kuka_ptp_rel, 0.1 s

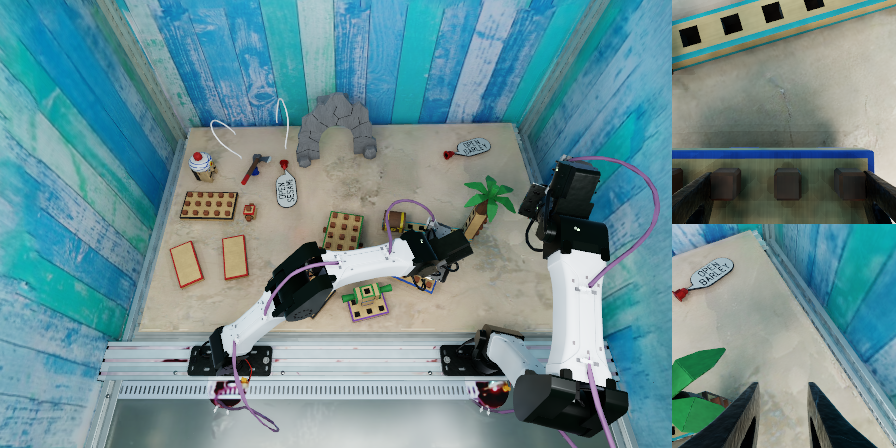R joints -13 57 65 -46 12 8, 284 -408 278, 68 -38 -62, -47 -88 3, 23. L joints -70 134 114 -47 -20 -40, 241 -184 60, 44 -22 -87, -43 -90 1, 77. Camera -152 25 943, 49 2 -87, 0 -100 -2

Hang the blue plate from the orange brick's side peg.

R: GRIP(22.7)
L: PTP_REL {A1 2.20, A2 -1.14, A3 0.53, A4 -1.27, A5 0.20, A6 0.07}
L: GRIP(36.5)
